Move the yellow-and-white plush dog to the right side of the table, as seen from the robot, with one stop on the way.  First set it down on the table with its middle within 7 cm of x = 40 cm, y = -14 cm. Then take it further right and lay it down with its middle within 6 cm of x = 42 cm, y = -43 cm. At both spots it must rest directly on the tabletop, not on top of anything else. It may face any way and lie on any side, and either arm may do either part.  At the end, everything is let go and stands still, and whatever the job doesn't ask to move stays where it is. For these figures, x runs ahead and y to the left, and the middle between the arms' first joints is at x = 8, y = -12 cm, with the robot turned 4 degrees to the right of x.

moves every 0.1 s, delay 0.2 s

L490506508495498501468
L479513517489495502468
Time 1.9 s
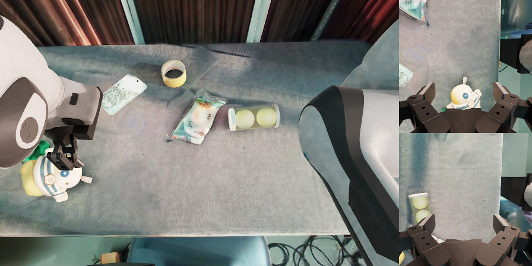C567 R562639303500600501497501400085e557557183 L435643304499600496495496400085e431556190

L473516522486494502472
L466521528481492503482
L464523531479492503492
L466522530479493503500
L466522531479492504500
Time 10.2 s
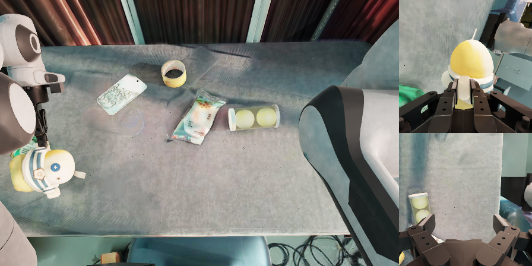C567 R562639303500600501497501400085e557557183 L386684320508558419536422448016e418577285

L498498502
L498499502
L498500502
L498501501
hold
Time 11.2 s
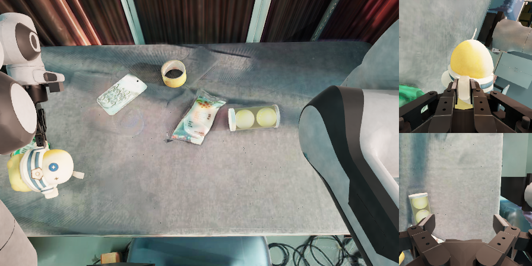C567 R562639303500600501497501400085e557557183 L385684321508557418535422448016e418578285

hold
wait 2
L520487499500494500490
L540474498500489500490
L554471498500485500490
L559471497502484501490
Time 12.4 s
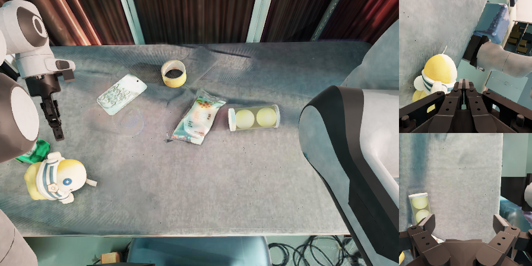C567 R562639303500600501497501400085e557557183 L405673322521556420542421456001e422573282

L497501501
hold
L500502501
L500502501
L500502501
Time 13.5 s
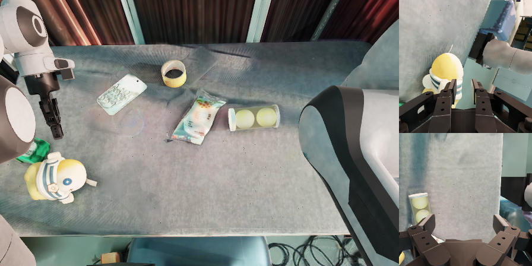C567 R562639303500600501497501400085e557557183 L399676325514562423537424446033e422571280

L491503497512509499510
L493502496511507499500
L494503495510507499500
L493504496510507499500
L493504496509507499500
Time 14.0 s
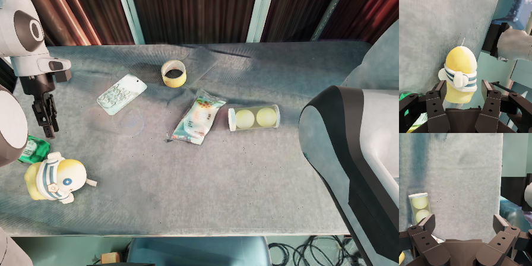C567 R562639303500600501497501400085e557557183 L394678326507570429530431434052e422569277

L493503496509507499500
L493503497510507499500
L496502496508505499500
L498501495506503499500
L500500495505502499500
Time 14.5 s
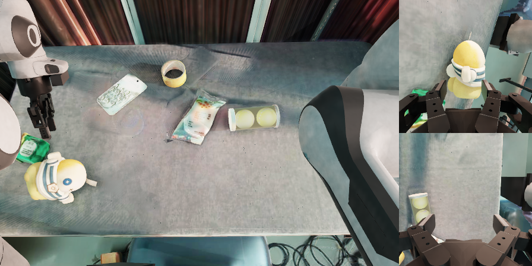C567 R562639303500600501497501400085e557557183 L391679327503575434524436427052e422566275

L501500495504502500500
L502500496504502500500
L502500496504502500500
L502499495503501500500
L501499495
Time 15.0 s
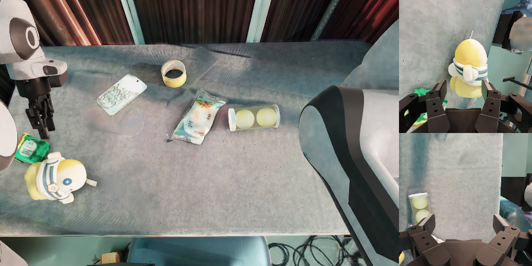C567 R562639303500600501497501400085e557557183 L391680327502577436523437425052e422565273

L500499496
hold
hold
L499502502
L499502502
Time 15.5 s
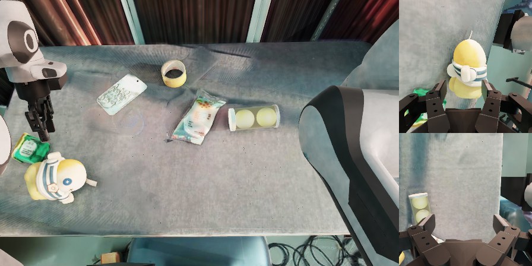C567 R562639303500600501497501400085e557557183 L391679325502578438523439424052e423563271

L499501502
L499501502
L500501502
L499501502
L499501502
L499501502
L499501502
L499501502
L500501502
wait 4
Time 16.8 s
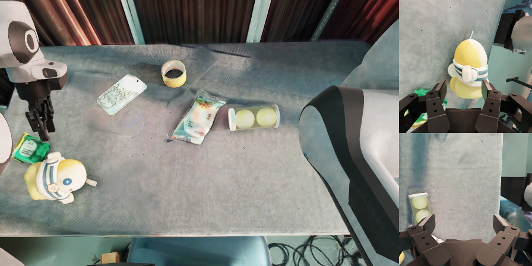C567 R562639303500600501497501400085e557557183 L391680326502578438523439424052e422564271

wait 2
L501508492
L502516486501500500500
L502525479
L502530475503501500500
L502530474
L501528474
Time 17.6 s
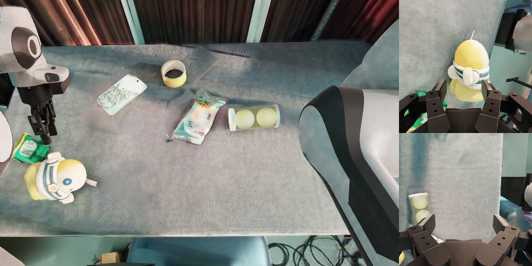C567 R562639303500600501497501400085e557557183 L391685323502578438522439424052e422564271

L501522478
L500517481
L500510487
L499506491
L499502494502500501460
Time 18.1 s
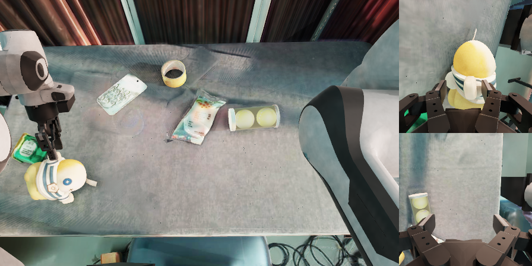C567 R562639303500600501497501400085e557557183 L392693316502578438521439424052e422564271

L499501495502500501460
L499501495502499501460
L499501495502499501461
L499501495502499501472
L500502495501500501480
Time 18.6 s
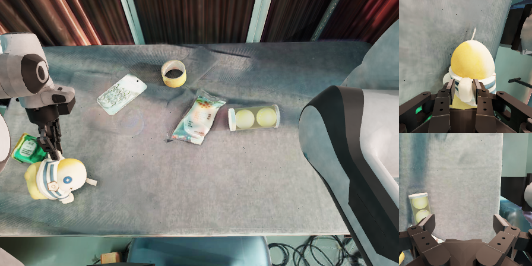C567 R562639303500600501497501400085e557557183 L391693316502579438522440423019e422564271

L501501496501500501481
L501501497500500501482
L501502498500500500482
L501502498
L501502499
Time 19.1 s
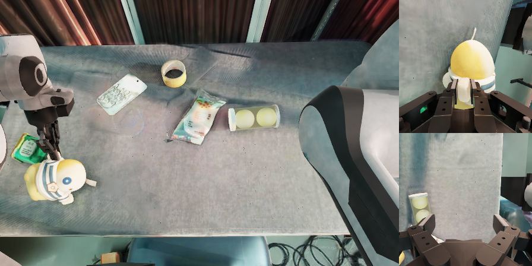C567 R562639303500600501497501400085e557557183 L391693315501580440522441422017e422563269

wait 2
L501496501
L501491503
L501478503
L501466503
L501468503
L501472501
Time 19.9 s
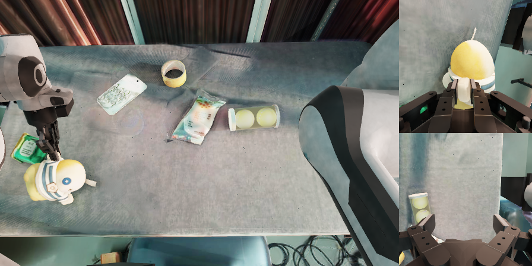C567 R562639303500600501497501400085e557557183 L391692315501580440522442422017e422562268

L501480501
L502486500497500500490
L502489499497500500490
L502489499496500500490
L502490501
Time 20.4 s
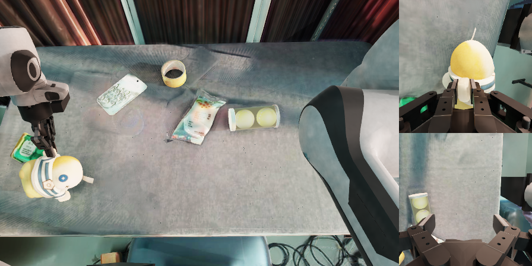C567 R562639303500600501497501400085e557557183 L391687315501581441522442421017e423560265

L501491503
L500494504
L499497503
hold
hold
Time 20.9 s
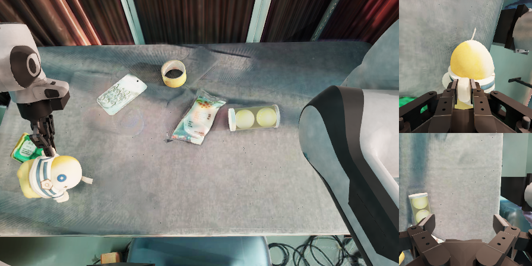C567 R562639303500600501497501400085e557557183 L392684315501579439522440423017e423560265

L500502500
L500502500
L500502500
L500502500
L500502500
L500502500
L500502500
L500502500
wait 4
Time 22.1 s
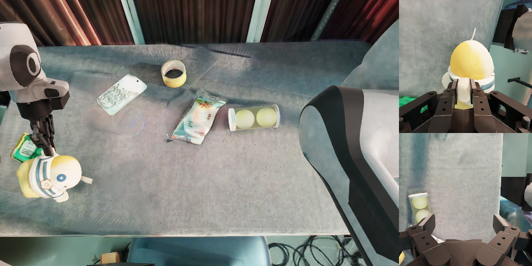C567 R562639303500600501497501400085e557557183 L392685315501579438522440423017e423560266

hold
L508499501500497500490
L516498502499494500490
L531495502498490500490
L544493503497486499490
L553494503496484498490
L556495503496483498490
L556496502495482498490
